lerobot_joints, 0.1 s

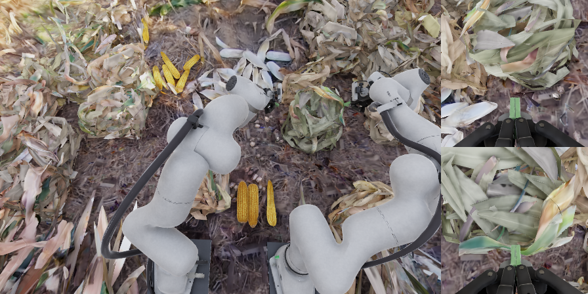R joints 105 -61 -113 -78 -28 121 -111, 702 -545 320, 36 37 -85, 92 0 39, 0. L joints -31 39 4 -88 -69 148 126, 703 -195 302, 29 -67 -68, -93 -2 -38, 1. Camera -154 38 1245, 53 3 -85, 4 -100 -1
{"right_j1.pos": 105.2, "right_j2.pos": -61.5, "right_j3.pos": -113.1, "right_j4.pos": -78.3, "right_j5.pos": -27.6, "right_j6.pos": 120.7, "right_j7.pos": -110.5, "right_grip.pos": 0, "left_j1.pos": -31.3, "left_j2.pos": 38.6, "left_j3.pos": 4.4, "left_j4.pos": -87.8, "left_j5.pos": -69.5, "left_j6.pos": 148.5, "left_j7.pos": 125.5, "left_grip.pos": 1}

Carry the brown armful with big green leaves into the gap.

{"right_j1.pos": 101.0, "right_j2.pos": -53.9, "right_j3.pos": -110.6, "right_j4.pos": -93.7, "right_j5.pos": -26.7, "right_j6.pos": 119.8, "right_j7.pos": -100.4, "right_grip.pos": 0, "left_j1.pos": -25.5, "left_j2.pos": 26.1, "left_j3.pos": 6.5, "left_j4.pos": -103.9, "left_j5.pos": -64.4, "left_j6.pos": 137.4, "left_j7.pos": 123.4, "left_grip.pos": 0}
